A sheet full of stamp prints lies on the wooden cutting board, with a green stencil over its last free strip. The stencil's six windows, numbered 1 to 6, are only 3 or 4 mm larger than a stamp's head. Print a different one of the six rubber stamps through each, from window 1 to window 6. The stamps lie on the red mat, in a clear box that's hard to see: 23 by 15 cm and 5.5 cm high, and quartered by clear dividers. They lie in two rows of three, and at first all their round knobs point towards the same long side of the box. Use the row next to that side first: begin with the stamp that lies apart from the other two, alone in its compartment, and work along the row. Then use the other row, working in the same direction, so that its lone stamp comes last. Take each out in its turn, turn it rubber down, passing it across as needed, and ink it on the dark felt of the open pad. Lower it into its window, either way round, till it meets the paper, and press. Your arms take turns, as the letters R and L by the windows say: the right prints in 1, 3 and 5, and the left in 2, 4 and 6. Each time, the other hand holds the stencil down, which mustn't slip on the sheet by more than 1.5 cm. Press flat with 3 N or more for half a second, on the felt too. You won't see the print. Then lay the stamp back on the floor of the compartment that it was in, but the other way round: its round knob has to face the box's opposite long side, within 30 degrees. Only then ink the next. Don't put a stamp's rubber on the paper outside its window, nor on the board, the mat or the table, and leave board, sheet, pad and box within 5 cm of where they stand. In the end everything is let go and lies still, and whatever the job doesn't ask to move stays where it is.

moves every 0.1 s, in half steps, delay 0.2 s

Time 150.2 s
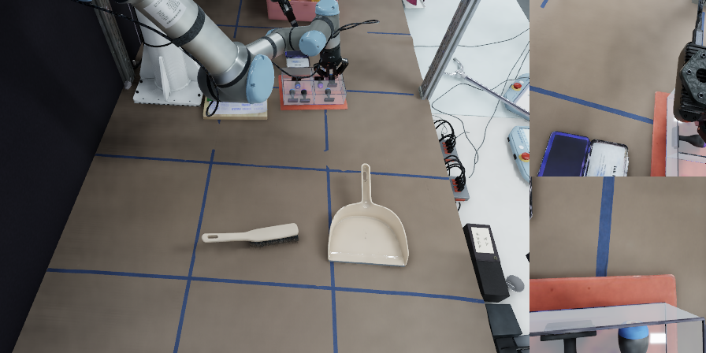C555 R572747538520598501598480501014 L533706571547588496517487402038

R496506504500500500513
R496504504500500500512
R496504502
R496502502
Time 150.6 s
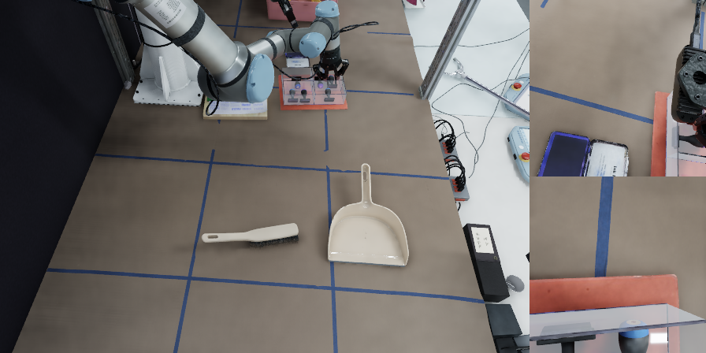C555 R572748538520598501598480500027 L533706571547588496517487402038

hold
hold
hold
hold
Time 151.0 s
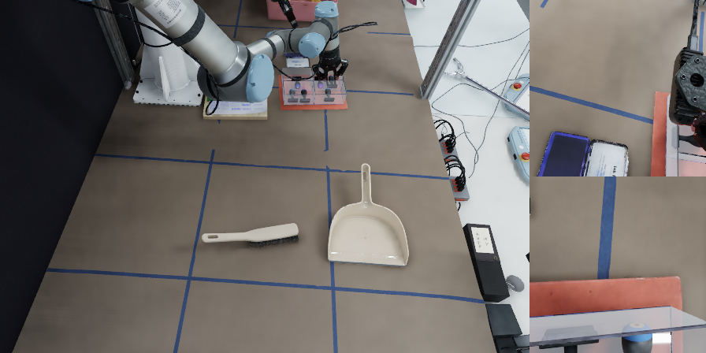C555 R571748538520598501598480500027 L533706571547588496517487402038

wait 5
R500496498
R500490498
R494462498
R488436499
R482406497
R476384496502502500500
R459380491514518499500 L502502500502500500489
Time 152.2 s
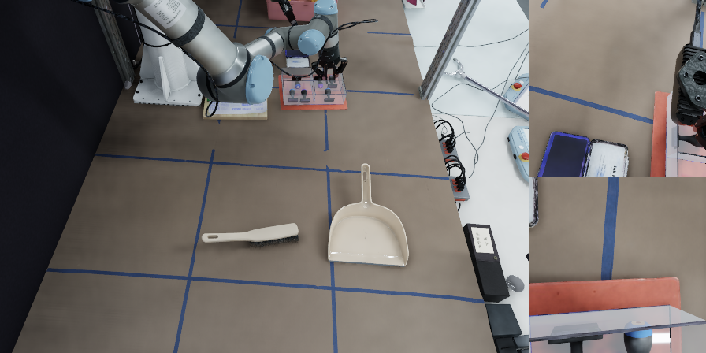C555 R570743539520598501598480500027 L533706571547588496517487402038

R445380488528534498500 L504502498502502500489
R414388478554568502500 L513510489511518507489
R388396472577596506500 L523520480517532513490
R361398466600620519500 L543536463530564526500
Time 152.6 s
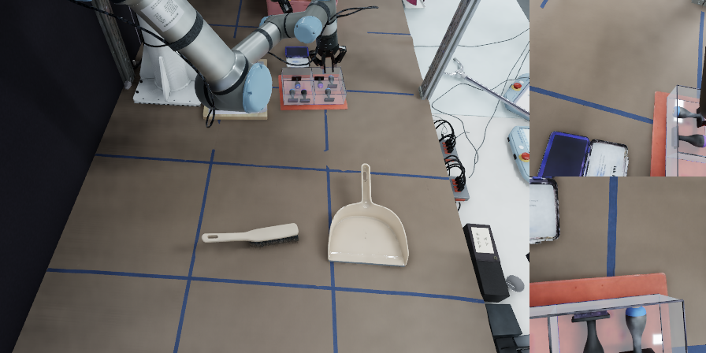C555 R565729538521598506597479490027 L533706570546588496516488402029

R341398462616636529500 L560550449539592535500
R326396459628642549511 L577562434543620545500
R312394458637644562511 L589570425544640553500
R310392456640644582511 L594574419536652555500
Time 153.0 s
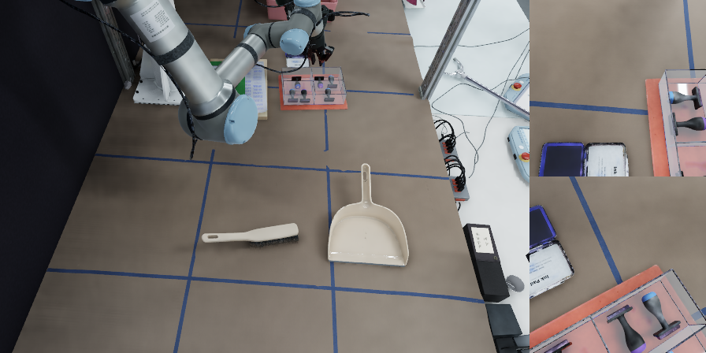C555 R550719534525591532581498442027 L539711566535594497489501401027

R308390454646644598511 L598576417529660560500
R328400459641646614505 L602576414517666561500
R347408461634646628500 L604576412509670564500
R379424469618636630500 L596570417498658558500
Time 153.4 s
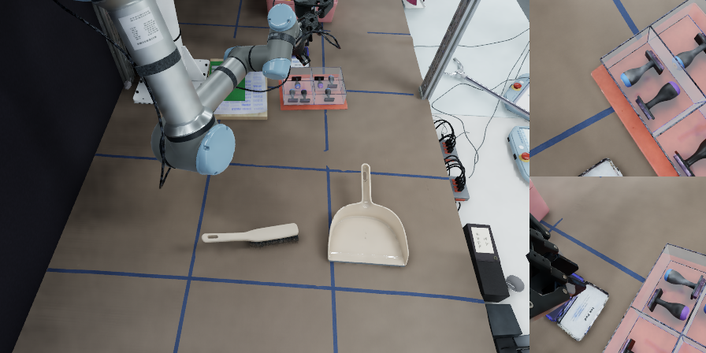C555 R534710530529577558544543421038 L549720557512599499435507425027

R406440475602624631500 L589564423492648555500
R430454481583602614500 L572548439489618545500
R451466486563580596500 L553534454489588535500
R467478490545556569500 L534520469492556523500
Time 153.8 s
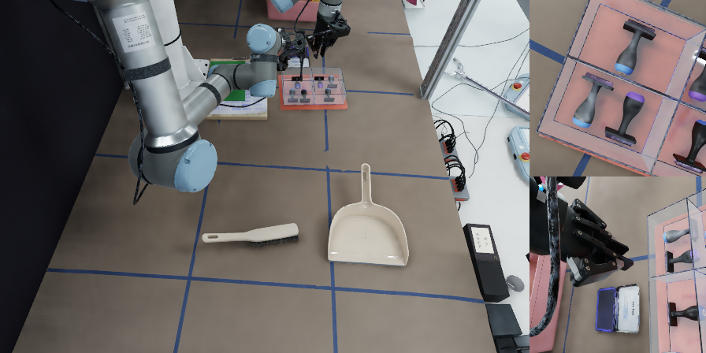C555 R523704528530563572490577437038 L559729548489599500404489473027

R482486495527534544500 L519510483495532512500
R490492499516518523500 L509504491496516506500
R494496500507510512500 L506500496498508502500
R498498502504504506500 L504498498
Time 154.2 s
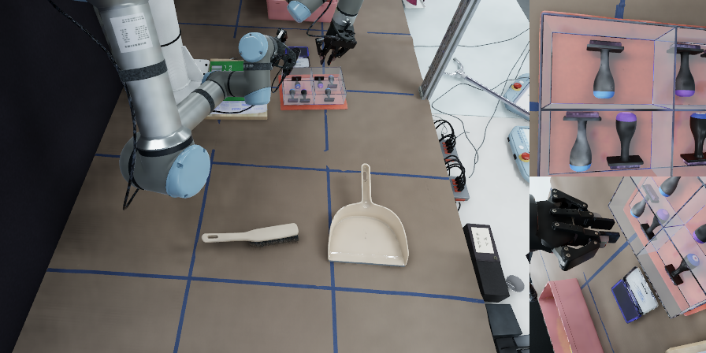C555 R519701526530558576456579457038 L563731545480598500402480496027

hold
hold
hold
hold
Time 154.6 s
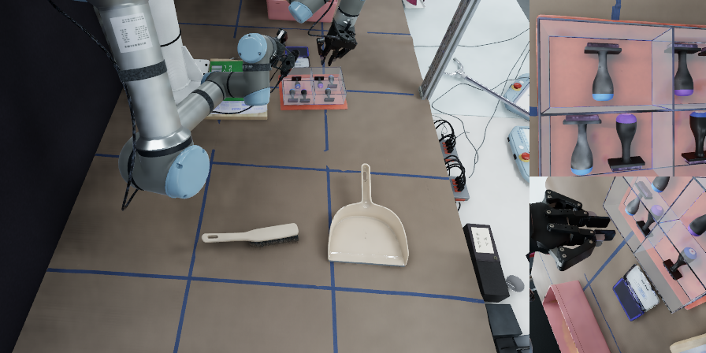C555 R518701526530557576453578460038 L563731545479598500402479498027

hold
hold
hold
hold
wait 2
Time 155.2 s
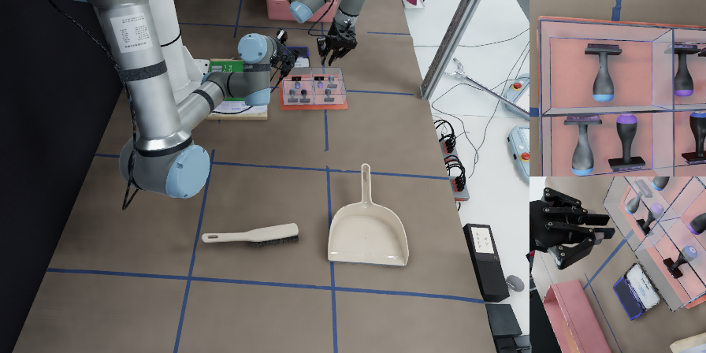C555 R518701527530557577453578460038 L564731545479598500402479498027

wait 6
L497504492
L497506484
L494522474500498500500
L490536467
L484562469
L478584478
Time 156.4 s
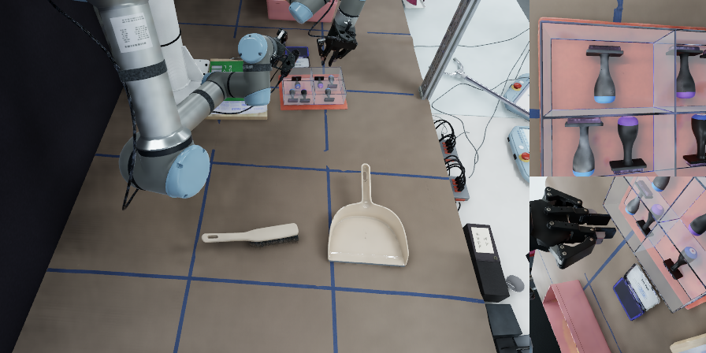C555 R518701527530557576453578460038 L564732543480598500402480497027

L477592484
L475594490
L479576492
L483556493
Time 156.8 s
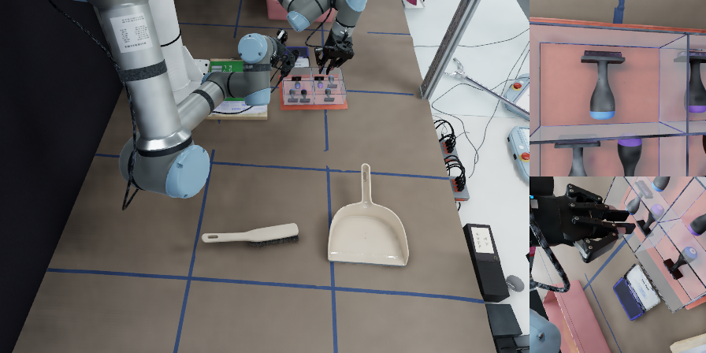C555 R518701527530557576453578460038 L562742541480598500402480496027

L490536495498500502473
L494520494498500502473
L496510494498500502473
L496506494
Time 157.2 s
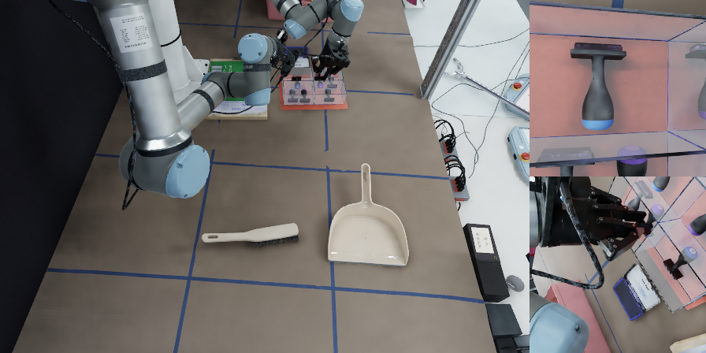C555 R518701527530557576453578460038 L560748541479598500402479496027

L496502494500500500486
L496502496500500500491
L496502498500500500491
L496502498500500500491
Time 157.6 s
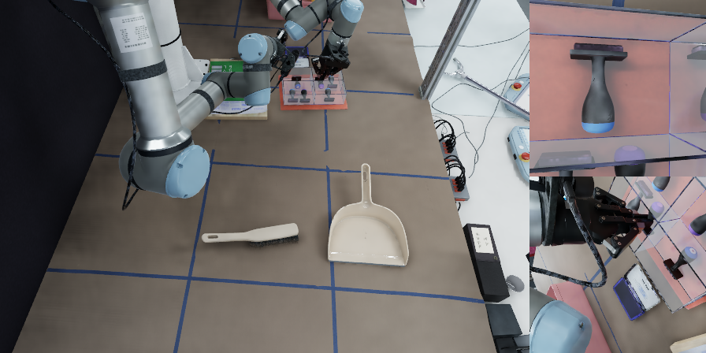C555 R518701527530557576453578460038 L560749541479598499402479497009

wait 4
L500494502
L502486502
L508454501
L516422503
L523392506
L527372508498500498491
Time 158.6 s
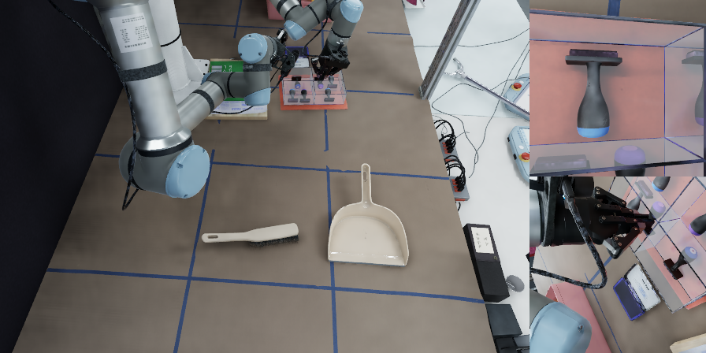C555 R518701527530557576453578460038 L559746540479598499402479497009

R498500506503504508500 L495380512481502493491
R499502510505508518500 L465392517465504489491
R500504532512522553500 L410408525436506481491
R502510550518534585500 L366418532412506474491
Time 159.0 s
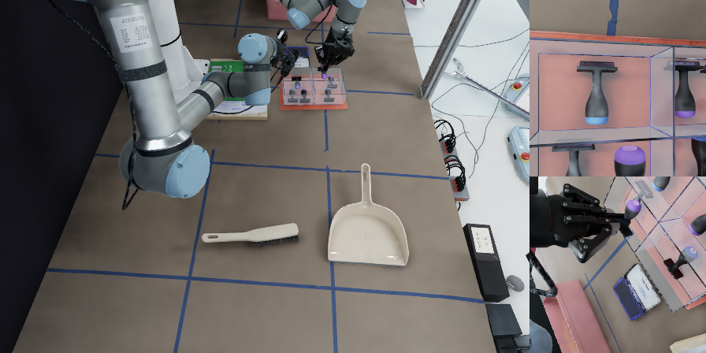C555 R518701527529557577452578460038 L561732540480598496402480498009

R505510564522546611500 L328420537393508468491
R505512572523552627500 L298420541381508463491
R504508560518546607500 L300420541385508462491
R506506548512536585500 L310422540391506464491
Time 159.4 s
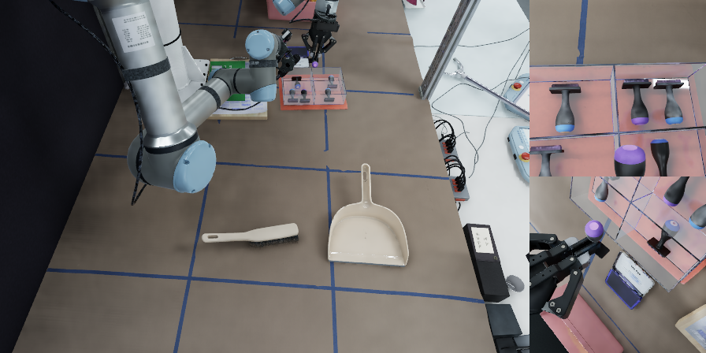C555 R518702533519560578422558475038 L546725543491592461400493506009

R504502530508524554500 L348434535412504472491
R503500516504514532500 L388446528434502479491
R505500508501508516500 L429462521459502487491
R504500504501504508500 L461476513477500494491
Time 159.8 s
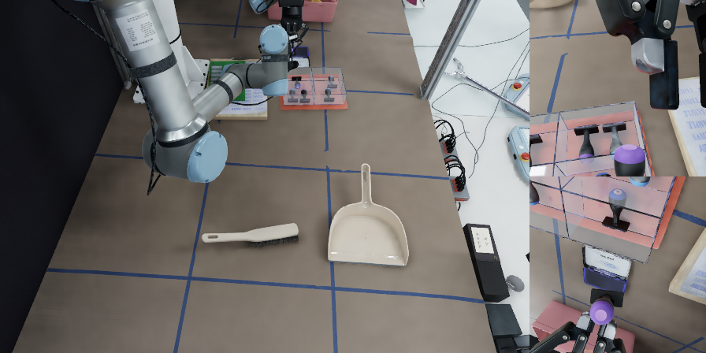C555 R518703539510561579405529490038 L525717547501569428401510509009

L480486507488500497491
L492492505494500498491
L496496502
hold
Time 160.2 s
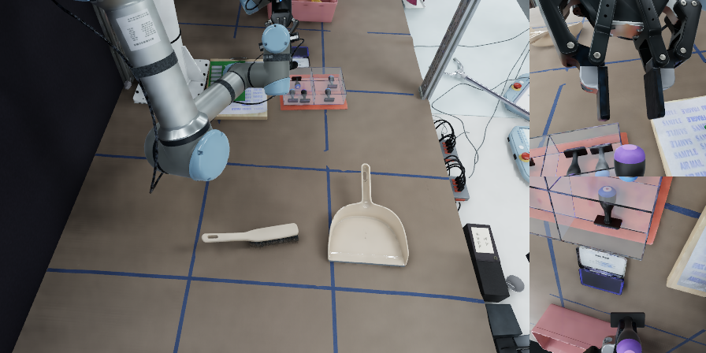C555 R519703539509561579404526491038 L521715548502562421401513508009

hold
hold
hold
hold
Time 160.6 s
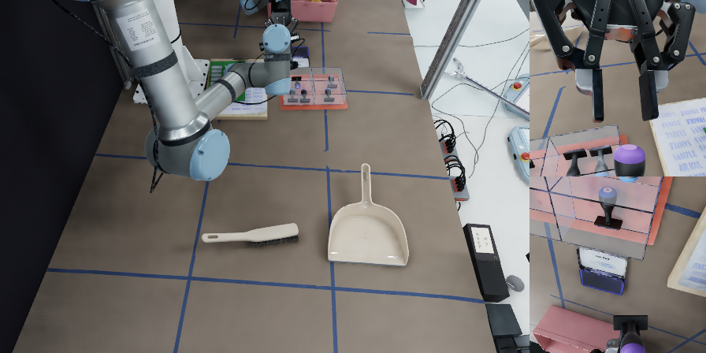C555 R519703539510561579404526491038 L520714548502561421401513507009

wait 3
R498502502
R496506506
R497516520
R499528534
R499536546
R502538552
R501532542
R500524532
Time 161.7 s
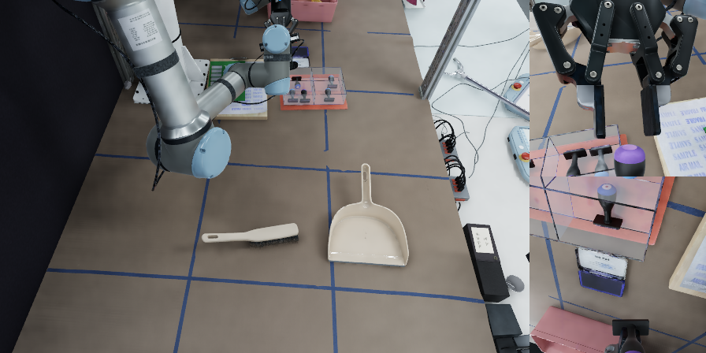C555 R519706543510561579404526492038 L520714548502561421401513508009

R499514520502498502463
R499508512502498502463
R498504506502498502463
R498502504
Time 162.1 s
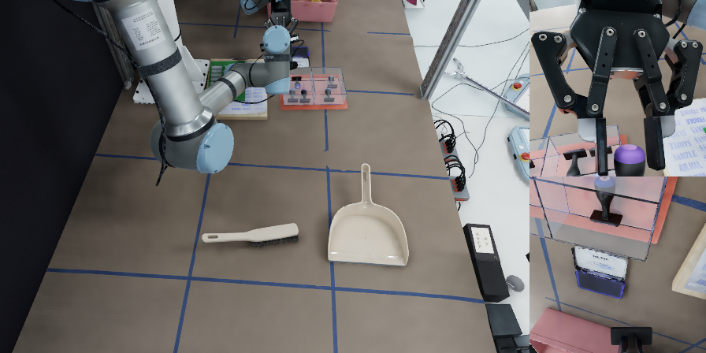C555 R520709546509561579404526491038 L520714548502561421401513508009

R498500502500500500473
R498500502500500500477
R498500502500500500477
R498500502500500500477
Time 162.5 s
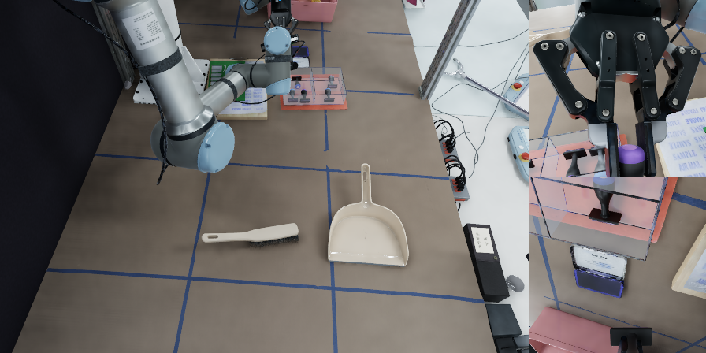C555 R520709547509560579404526491023 L520714548502561421401513508009

L502498500500500500520
L502498500500500500520
L500494504500500500520
L501492508500500500520
L498480530500500500512
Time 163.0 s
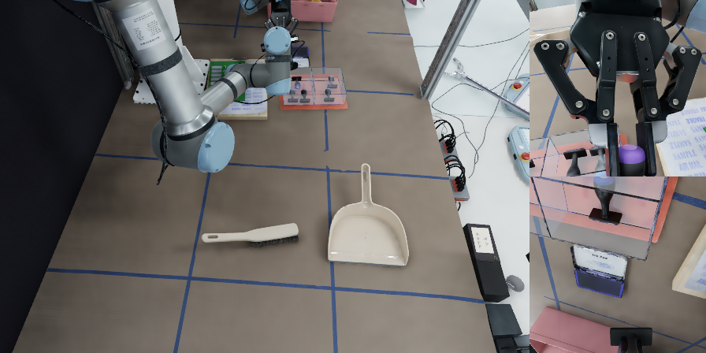C555 R519709547509560579404526491023 L521714548502561421401514508017

L500470550
L502482582
L506496604
L507504594
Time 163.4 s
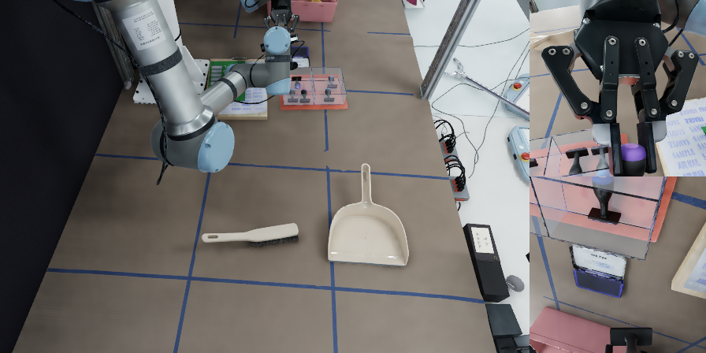C555 R519709547509560579404526491023 L521712552502561421401514508029

L506508576
L504508548
L502506528
L499504516
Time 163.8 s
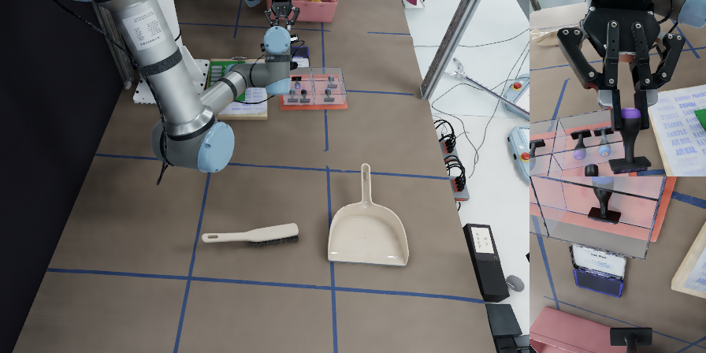C555 R519709547509560579404526491023 L521712562502561421401514508029

L501504508
L500504506
L500502504
hold
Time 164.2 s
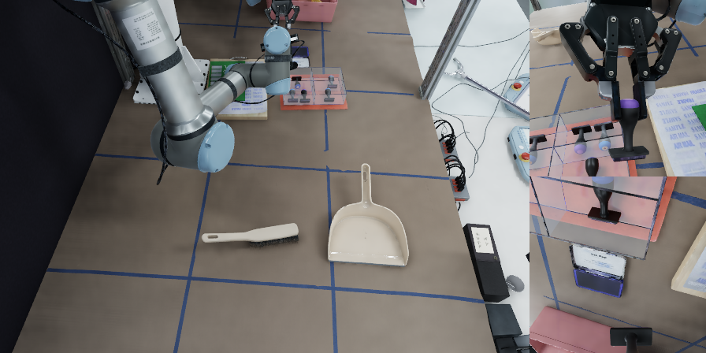C555 R519709547509560579404526491023 L522712564502561421401514508029

hold
hold
hold
hold
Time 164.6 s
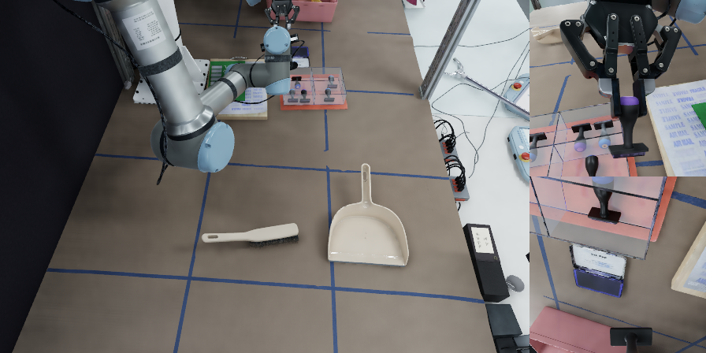C555 R519709547509560579404526491023 L522713565502561421401513508029

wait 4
L500500498500500500471
L500500498500500500471
R502502506498500502490 L492502501500500500471
R507504512494502502490 L486504503
R521514543484504507490 L453516514508500503484
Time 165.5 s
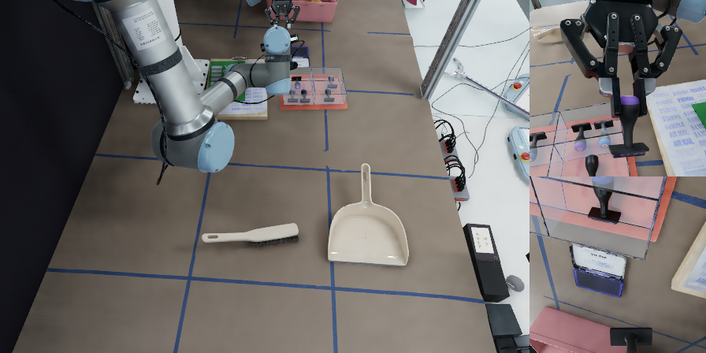C555 R519709547509560579404526491023 L522713564502561421401513508015

R535522570473506512490 L421528522514500505500
R554536612457510517490 L376544535523498508500
R569544645445512522490 L341556546531498512500
R579552669436514525490 L315564554535498513500
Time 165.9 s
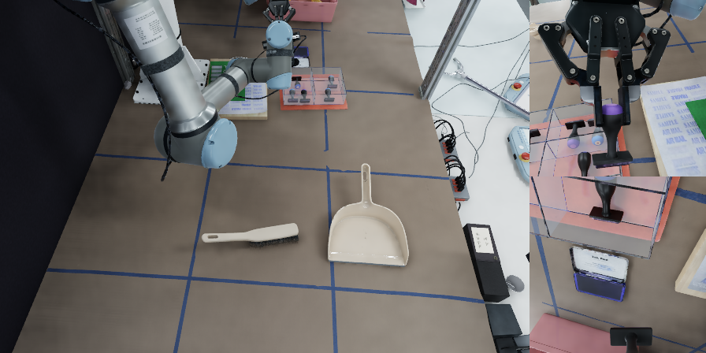C555 R522711553508566574403522491023 L516714566502564423401512508000

R584554682432516527490 L300568561537498515500
R581554678432518525490 L308566560537498513500
R577552671436518523490 L318560558535498511500
R560558638447516518490 L359548545527500510500
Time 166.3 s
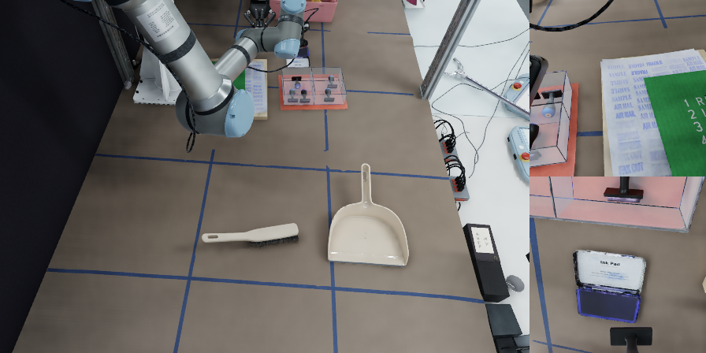C555 R533718573505584554401510493023 L494722572499574433400505508000

R546564605459512513490 L394536534521500507500
R527574566475508508490 L434522523512500505500
R515582539484504505490 L461514513506500504500
R505574520492502503490 L479508508
